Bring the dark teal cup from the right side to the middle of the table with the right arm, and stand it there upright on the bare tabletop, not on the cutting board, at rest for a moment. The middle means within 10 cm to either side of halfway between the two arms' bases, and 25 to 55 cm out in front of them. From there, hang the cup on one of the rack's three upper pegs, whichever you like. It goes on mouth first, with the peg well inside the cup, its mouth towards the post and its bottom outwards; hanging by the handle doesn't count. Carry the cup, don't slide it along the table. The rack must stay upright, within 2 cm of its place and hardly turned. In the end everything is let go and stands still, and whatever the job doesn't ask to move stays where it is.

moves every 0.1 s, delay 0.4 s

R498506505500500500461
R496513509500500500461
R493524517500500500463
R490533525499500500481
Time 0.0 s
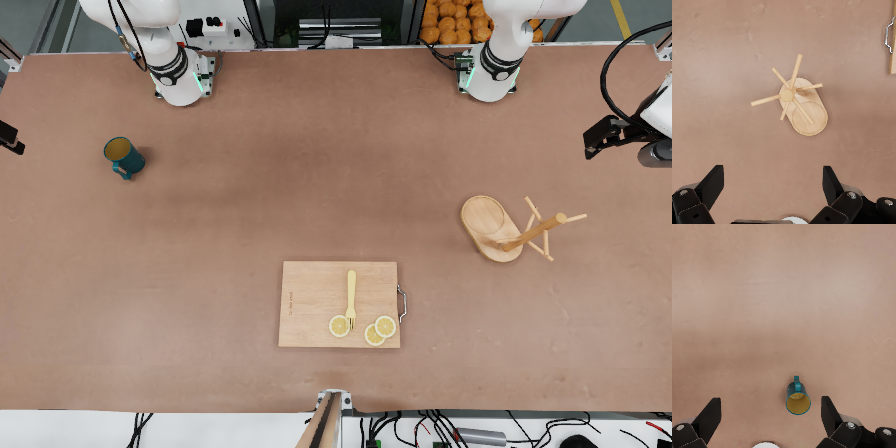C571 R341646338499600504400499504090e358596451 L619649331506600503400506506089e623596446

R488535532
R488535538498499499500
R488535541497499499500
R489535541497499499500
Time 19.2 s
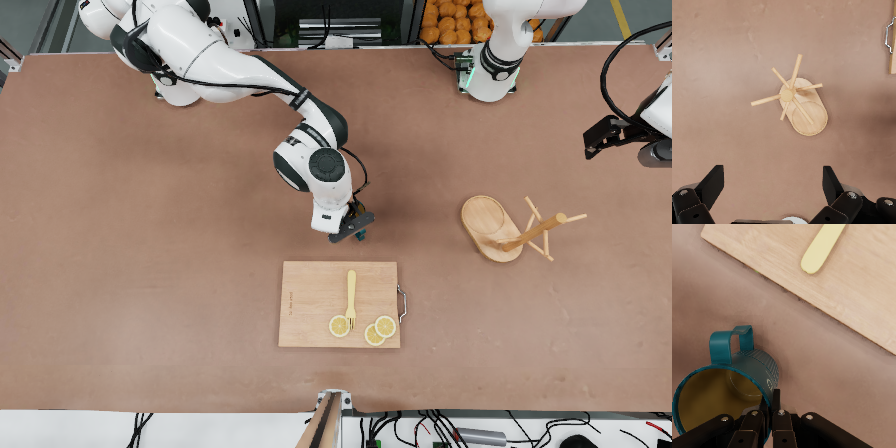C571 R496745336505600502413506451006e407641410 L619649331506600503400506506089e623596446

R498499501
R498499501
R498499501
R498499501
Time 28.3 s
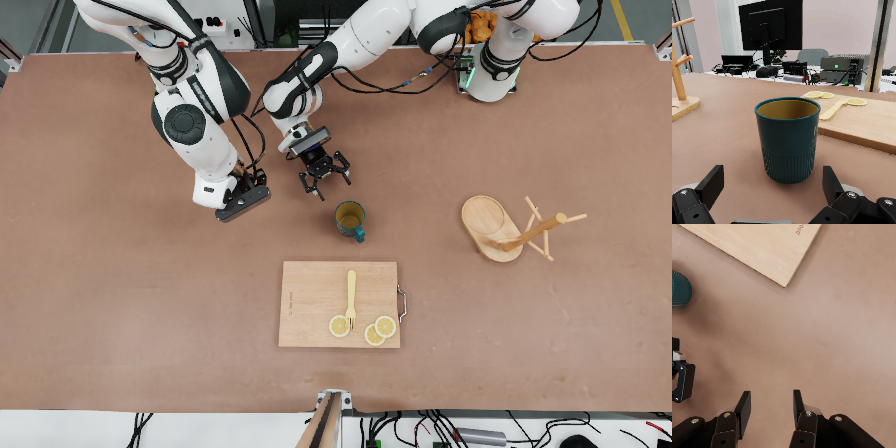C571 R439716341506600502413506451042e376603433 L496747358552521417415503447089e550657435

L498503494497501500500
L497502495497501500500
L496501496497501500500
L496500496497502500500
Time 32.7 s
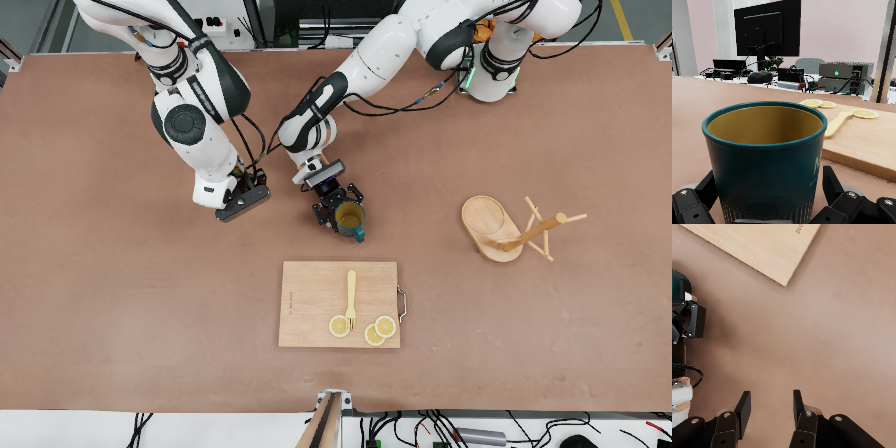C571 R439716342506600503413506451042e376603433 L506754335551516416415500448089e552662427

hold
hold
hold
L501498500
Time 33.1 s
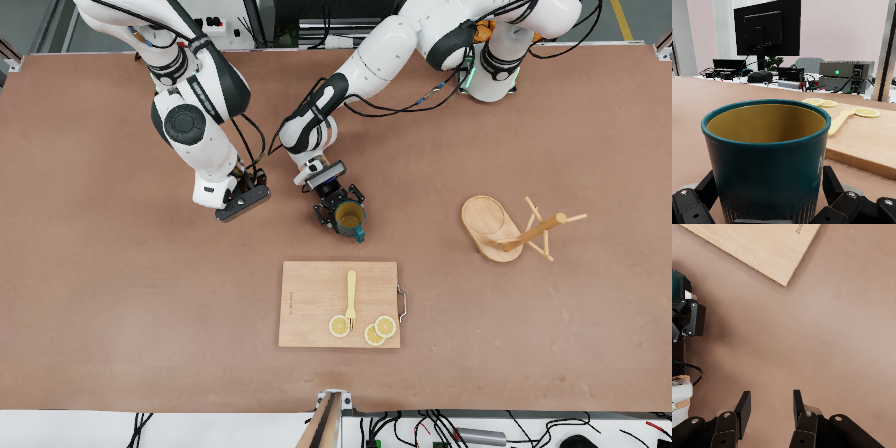C571 R439716342506600503413506451042e376603433 L506754335551516416414500448089e552662427

L501498500
L501498500
L501498500
L501498501
L500498501
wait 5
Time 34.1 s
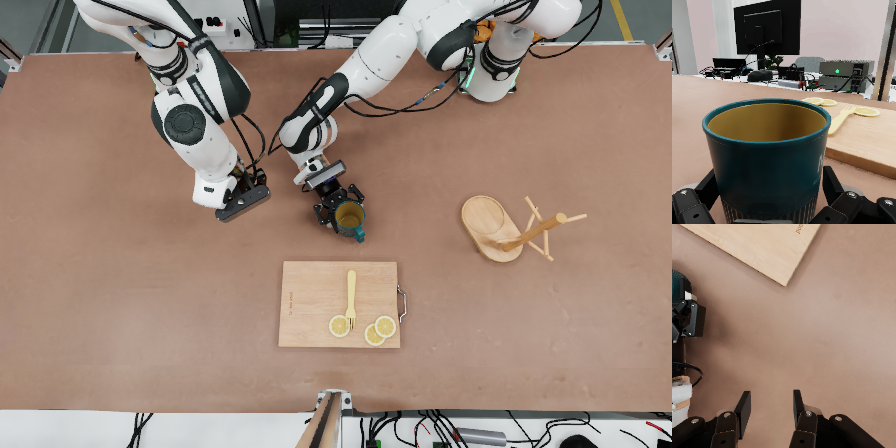C571 R439716342506600503413506451042e376603433 L506754335551517416414500448089e552662427

hold
L501500500500499500460
L500500500500499500460
L500500500500499500460
L500500500500499500460
L500500500500499500460
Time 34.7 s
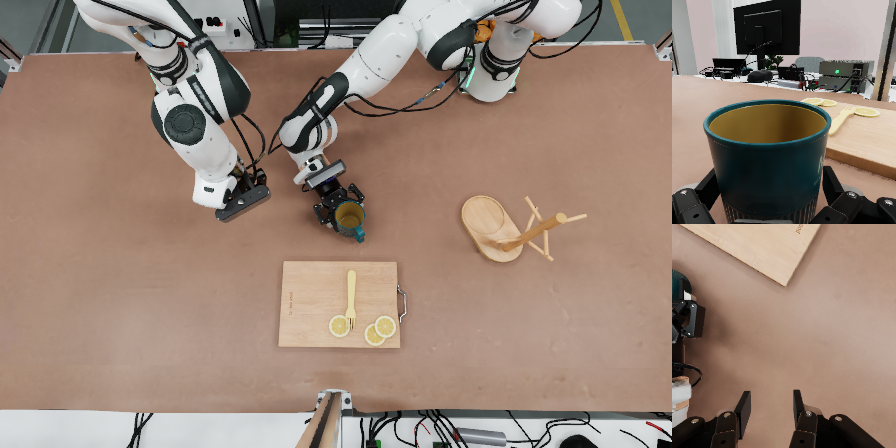C571 R439716342506600503413506451042e376603433 L506754335551517416414500448087e552662427

L500500500500499500460
hold
hold
hold
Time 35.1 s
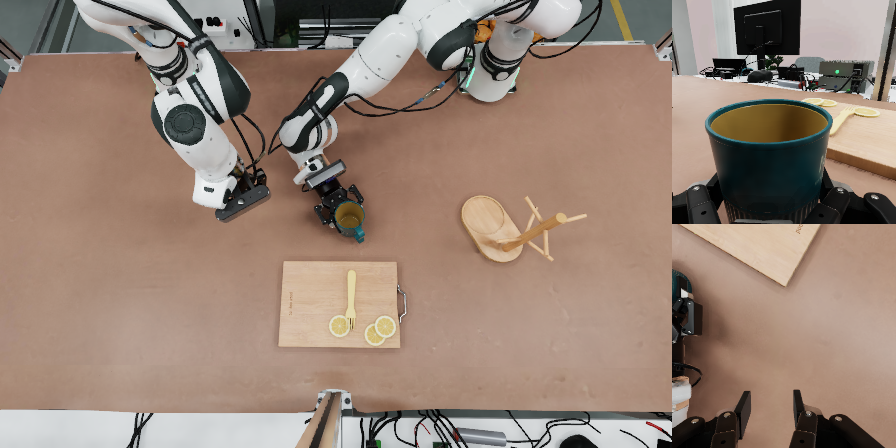C571 R439716342506600503413506451042e376603433 L506754335551517416414500448078e552662427

hold
L500494500
L501487500
L510473503503500502490
L519461506505500503490
L533457510512500507490
L543458514518500511490
L550464517522501514490
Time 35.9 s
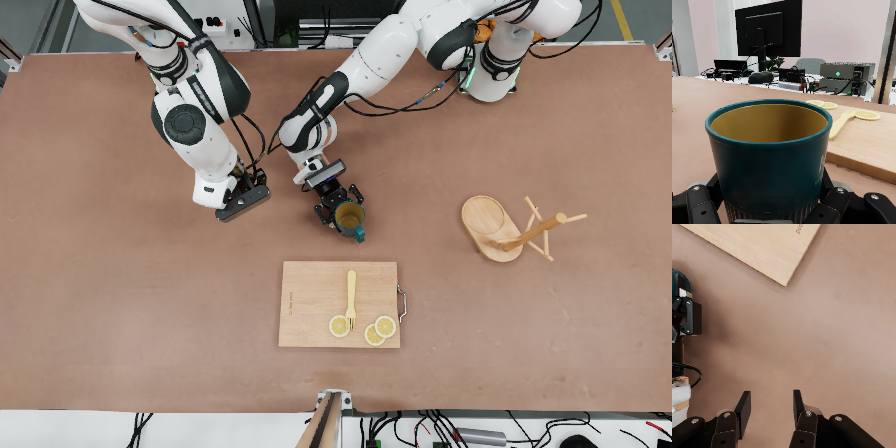C571 R439716342506600503413506451042e376603433 L506752335552516416415499448078e554658427

L555469519524501515490
L557474521524501515490
L557478523525502515490
L555480524524502515490
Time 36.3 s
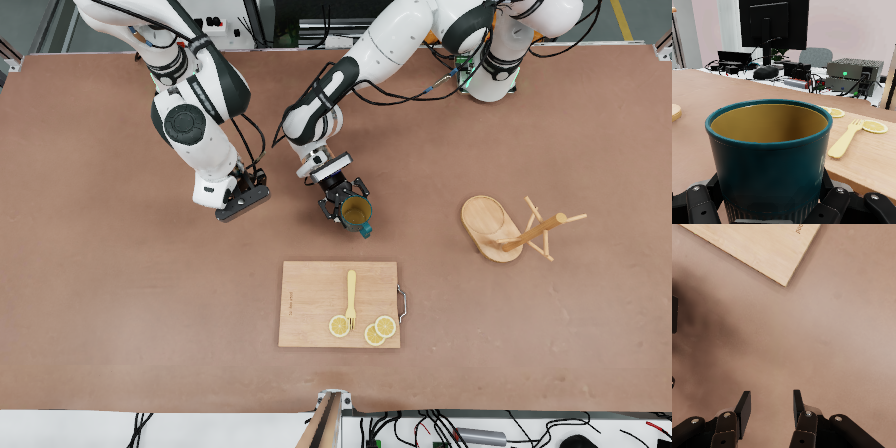C571 R439716342506600503413506451042e376603433 L513741336551530420416498446078e562642425

L553481525524502515490
L551480525523502515490
L549479524523502515490
L548478524522502515490
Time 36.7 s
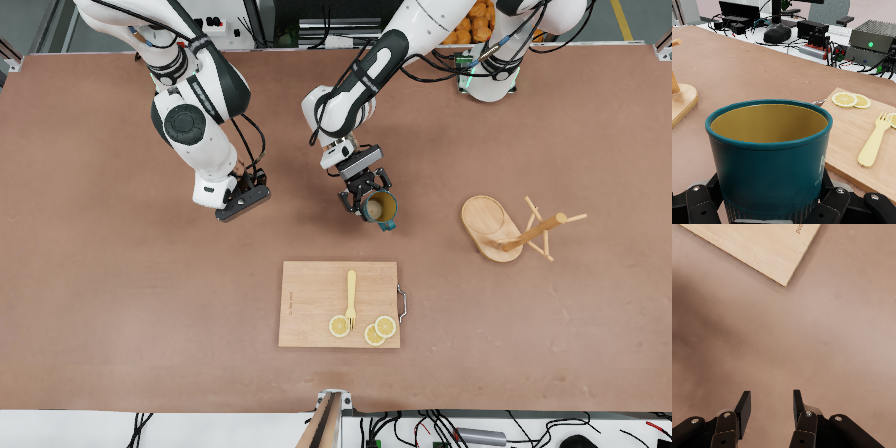C571 R439716342506600503413506451042e376603433 L527734339545557431417497444078e579620425

L547477523522502516490
L546477522521501516490
L545477522520501516490
L544476521520501516490
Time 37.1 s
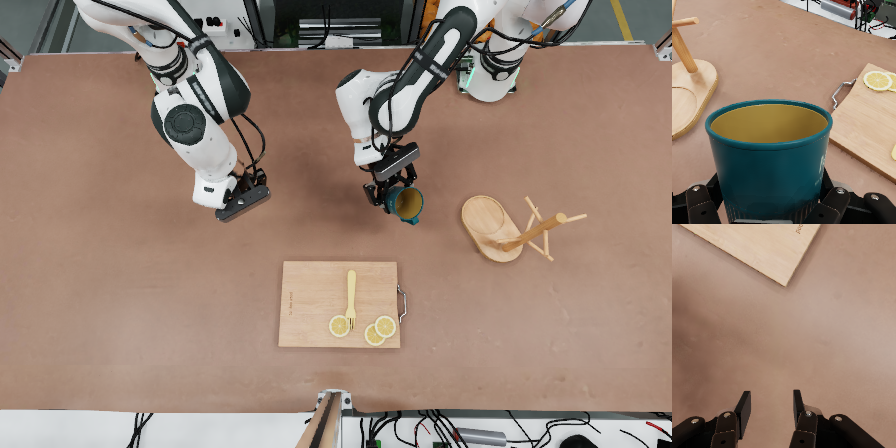C571 R439716342506600503413506451042e376603433 L541729343535578448418499442078e596606431

L543476519519501517490
L543476517518501517490
L543475515517501517490
L544476514518501517490
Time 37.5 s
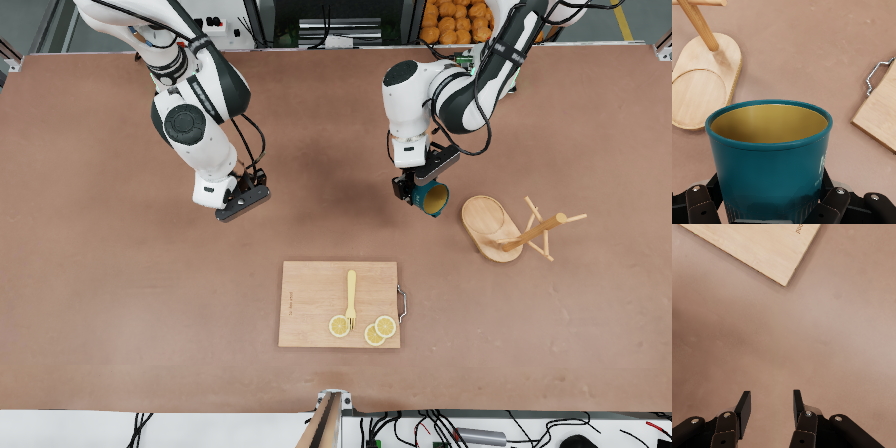C571 R439716342506600502413506451042e376603433 L555724348523593471419501441078e608599440

L544475514518500516490
L543475511519500516490
L542475507519500516490
L538476500516500514490
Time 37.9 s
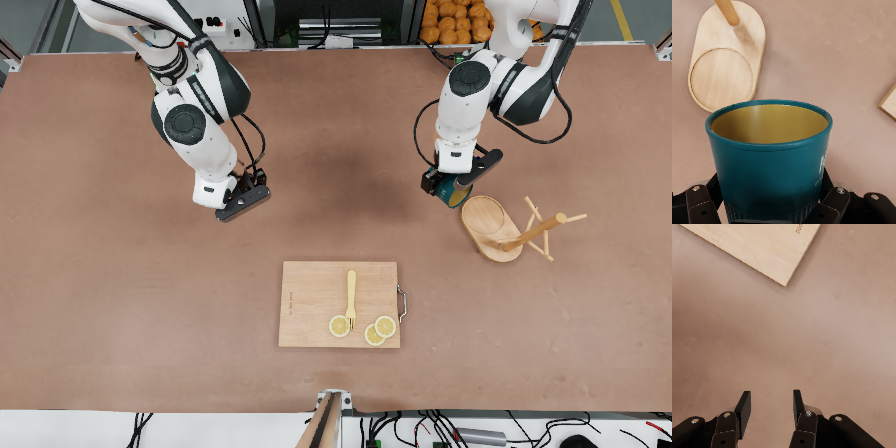C571 R439716342506600502413506451042e376603433 L567718353506600493420501441078e615596448

L534479493511500511490
L527483490508500509490
L517488490505500507490
L512493486503500505490
